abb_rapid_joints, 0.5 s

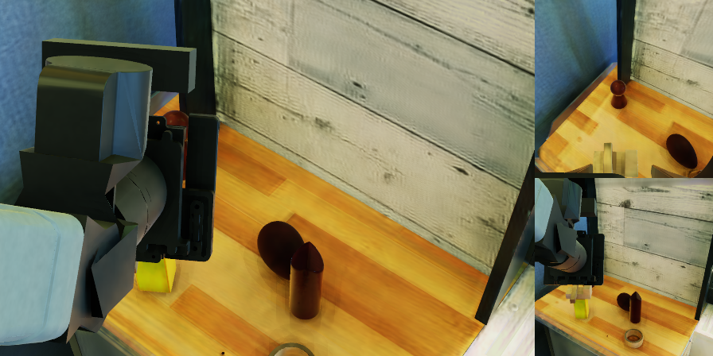R joints 28 79 26 18 -4 -3, 293 164 108, 69 44 -58, 54 -84 -1, 63. Camera 28 -160 627, 51 41 -76, 62 -78 0
MoveAbsJ [27.6,79.4,25.5,18.0,-4.0,-2.6], vmax, fine, tool0;
g_MoveTo 63.4;

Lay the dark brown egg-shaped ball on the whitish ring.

MoveAbsJ [14.5,88.6,48.8,-15.1,-15.2,-22.0], vmax, fine, tool0;
g_MoveTo 58.2;
